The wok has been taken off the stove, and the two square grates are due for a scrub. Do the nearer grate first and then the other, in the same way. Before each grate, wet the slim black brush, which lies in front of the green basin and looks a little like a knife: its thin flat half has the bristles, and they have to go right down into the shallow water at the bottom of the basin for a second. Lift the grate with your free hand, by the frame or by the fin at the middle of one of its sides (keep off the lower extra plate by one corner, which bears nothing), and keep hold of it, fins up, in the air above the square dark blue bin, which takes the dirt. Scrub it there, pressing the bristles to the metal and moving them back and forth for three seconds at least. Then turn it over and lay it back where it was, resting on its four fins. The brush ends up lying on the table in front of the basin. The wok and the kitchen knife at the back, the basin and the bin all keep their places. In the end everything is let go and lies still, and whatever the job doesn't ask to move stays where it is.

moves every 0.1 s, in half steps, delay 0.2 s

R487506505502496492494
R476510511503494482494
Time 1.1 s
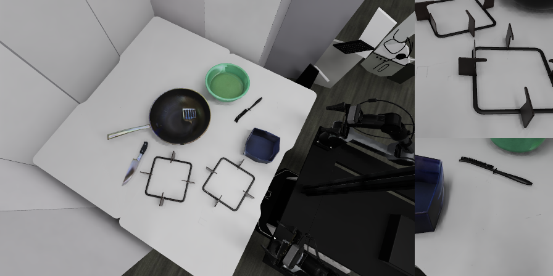C572 R633717342421553530532495594100 L561717224434552555561493579101

R448524525507484464492
R425532538510476450494
R402544554516466440492
R386550566519458433494
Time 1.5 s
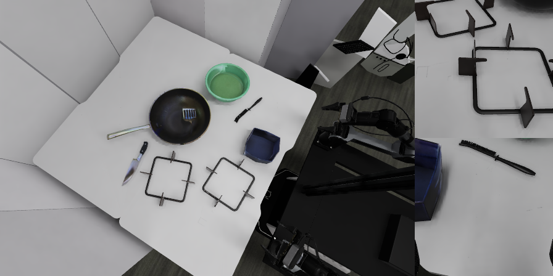C572 R628720345428565526527491596091 L561717224434552555561493579101

R375558579519450436492
R368564583513446439494
R371574588514442444492
R375580591512442449494
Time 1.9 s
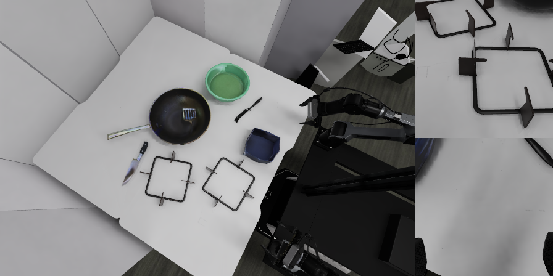C572 R610731354455588516496480598081 L561717224434552555561493579101

R379588595511440455492
R382588596510440457494
R396584588510444464500
R413578578507450468500
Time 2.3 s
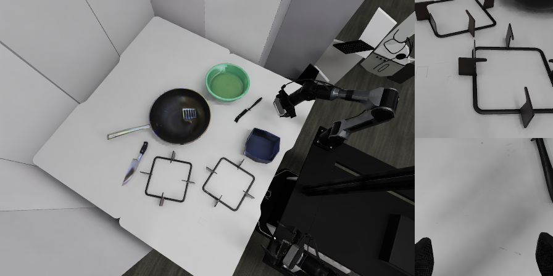C572 R589746368481598508458484590071 L561717224434552555561493579101

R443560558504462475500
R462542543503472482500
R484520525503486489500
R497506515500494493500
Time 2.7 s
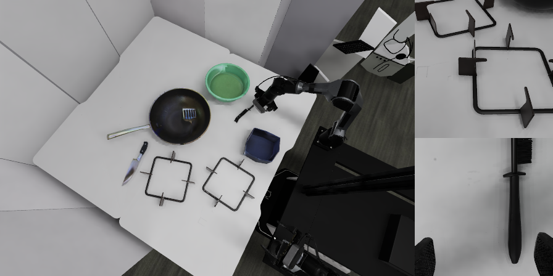C572 R574759379494599508434490575070 L561717224434552555561493579101

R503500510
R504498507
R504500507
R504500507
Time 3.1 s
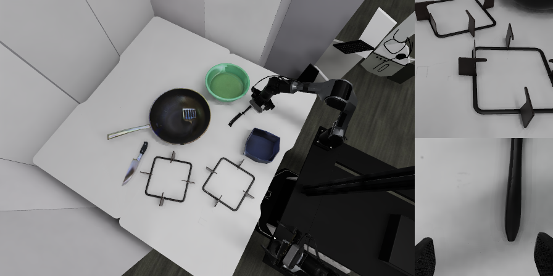C572 R573761381496600508431492572070 L561717224434552555561493579101

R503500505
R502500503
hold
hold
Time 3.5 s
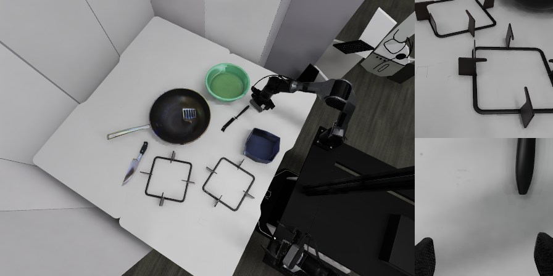C572 R573761382497600508431492572070 L561717224434552555561493579101

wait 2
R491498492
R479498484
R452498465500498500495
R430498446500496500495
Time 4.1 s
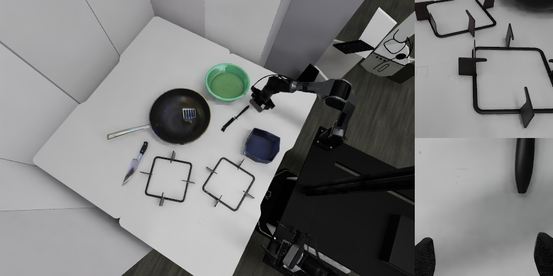C572 R573761382498600508431493572070 L561717224434552555561493579101

R416498435500498500494
R412498435
R432502454500500500495
R449504472
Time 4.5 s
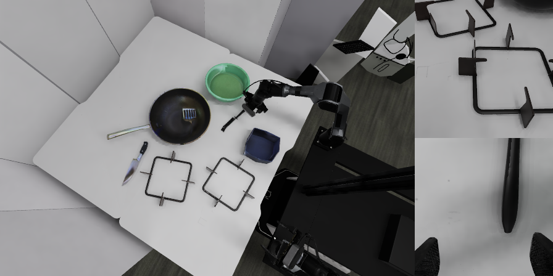C572 R561761375498600509429492570063 L561717224434552555561493579101

R472504484
R489502493
R496498493
R499498494
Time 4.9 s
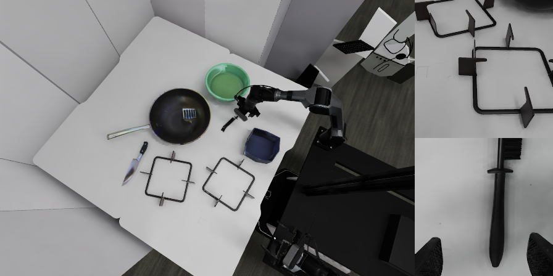C572 R553762371498600509428492569060 L561717224434552555561493579101

R499498494
R497498495
R498498497
R500498496
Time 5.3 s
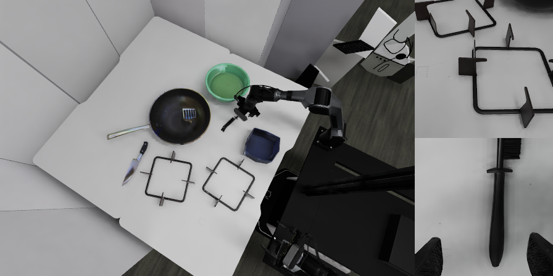C572 R553762371498600509429492570060 L561717224434552555561493579101

R498500497
hold
hold
hold
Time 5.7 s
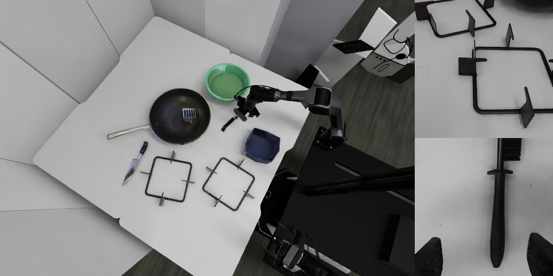C572 R553762370498600509429492570060 L561717224434552555561493579101

hold
R497510499
R494520497
R487538494501500502500
R484552493
R480558493500500504500
R482560492
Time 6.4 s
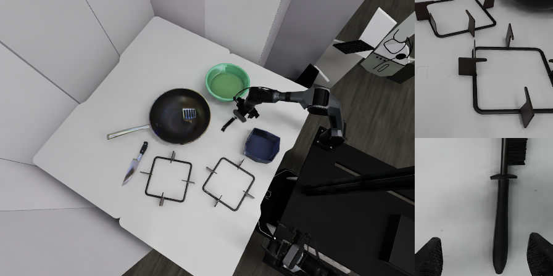C572 R552765370499600509429493570060 L561717224434552555561493579101

R487552494500500504495
R490542494502500503495
R493528495
R494522497
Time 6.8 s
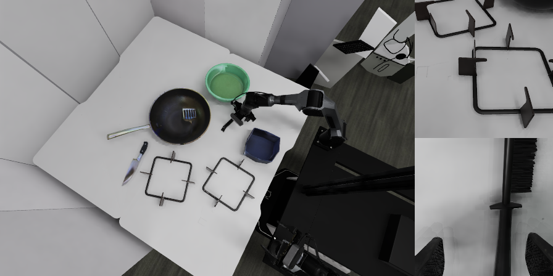C572 R550773368497600509429492570056 L561717224434552555561493579101

R497516499500498500460
R500512500498498501460
R498508501499498503460
R498506501499500503478
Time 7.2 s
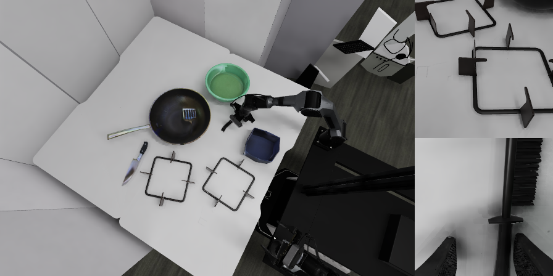C572 R549775368497599510429491570031 L561717224434552555561493579101

R499506498498500501489
R500506500498500501489
R499506498500498500490
R499506498
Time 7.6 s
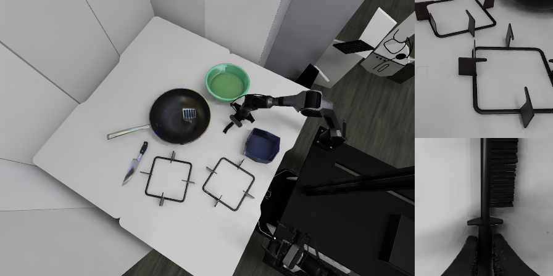C572 R549775368497599510429491570011 L561717224434552555561493579101

R499506498
R500506500
R500504500
R500504500
R500504500
R502504499
R502504499
R502504499
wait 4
R500486500 L494510506499504491490
R500472500 L486520512497506483490
R506432503503498501490 L472548532489510465485
R508394507508494502490 L459568549482512453489
R513348523520488507490 L460588571476510449485
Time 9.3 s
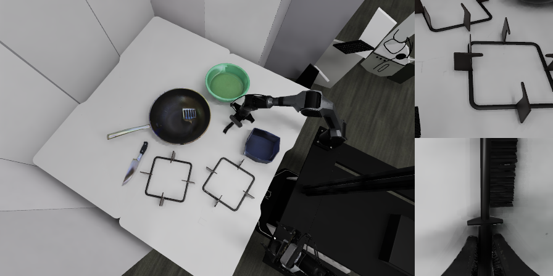C572 R549775368496599510429490569011 L560719225439557556562490577089

R510374522517490506490 L474562554482504469490
R505416516514494504490 L485530530492500486495
R502454508507498500490 L494508513
R502466503 L497504506
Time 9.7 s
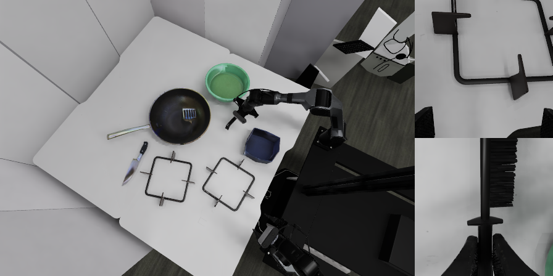C572 R550760370493598516426484565011 L555731233459576551563484576072

R502466503 L499502505
R500466504 L499502505
R499470503 L499502505
R499480503
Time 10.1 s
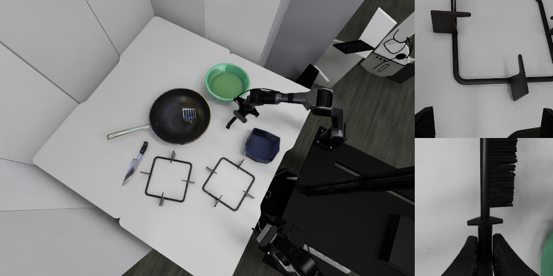C572 R550759371493598517425484564011 L555731234459576550563483576072

R500490500
hold
hold
hold
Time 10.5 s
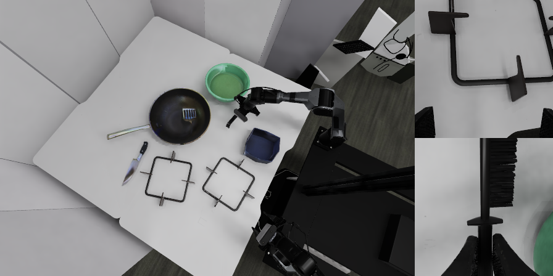C572 R550756371493598518425483564011 L555731234459576551563483576072

R503486505 L495506503496498498495
R507472512504500502490 L490512510493496492495
R507446533510498506490 L481530527486492483492
R505426553517494509490 L473542541481490479494
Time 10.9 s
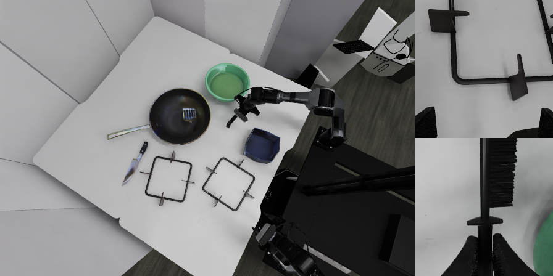C572 R550755371493598518425482564011 L555732235461577549563483576068

R494416589526488513490 L483550558478492482492
R481412619532484516490 L496550569478494490494
R468426641535482517490 L511550572480494498493
R457440649535482517490 L519548572483494503495
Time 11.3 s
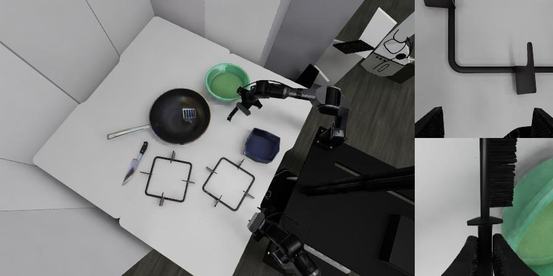C572 R549742380486595527423472558011 L553742241470588536558486580058

R446464654537480516490 L519542565488492507493
R440486657539476512490 L518538559491492508494
R429516649549468502490 L512526544493494508492
R419536644558460492490 L507516533498496508494
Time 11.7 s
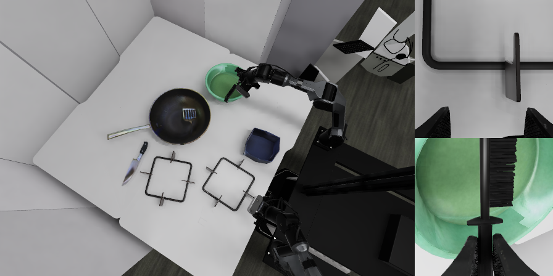C572 R542732403474586543421455542010 L556752251470593523556497583049

R414564612563454482490 L501504522501498506500
R414580584564452475490 L499496514503498505500
R435580551550462478490 L497490511
R451572528535472484490 L497490511
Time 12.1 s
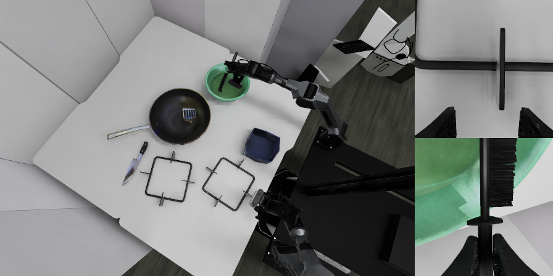C572 R530739425466572560413452509010 L558757254467593518554502584042

R469552511518482492490 L496490509
R479536503509488499490 L496490509
R487526501504494502490 L496492505
R491522501 L497496502
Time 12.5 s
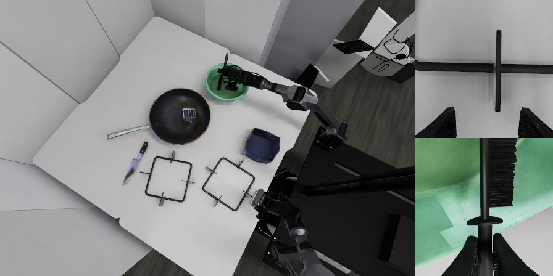C572 R524750430464564568409461488010 L558757255467592520554502584042

R493520500
R495520499
R495520499
R495518499
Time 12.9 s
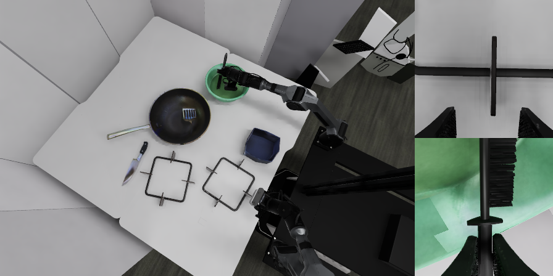C572 R524751431462563568409461486010 L558756256466592521554501584042

R495516499
R496514498
R499510498
R500506500
